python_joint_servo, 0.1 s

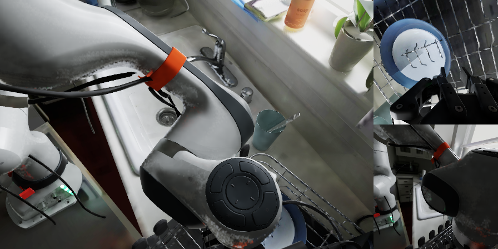R joints -26 2 -43 -129 17 135 -145, 228 -497 359, 19 -2 -98, -89 42 -18, 33. Camera 64 -514 932, 40 41 -82, 72 -70 0
arm.servo_j([-0.453, 0.031, -0.747, -2.256, 0.304, 2.353, -2.522])
arm.gripper.move(0.033)

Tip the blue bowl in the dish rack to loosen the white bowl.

arm.servo_j([-0.453, 0.155, -0.733, -2.253, 0.437, 2.425, -2.615])
arm.gripper.move(0.032)
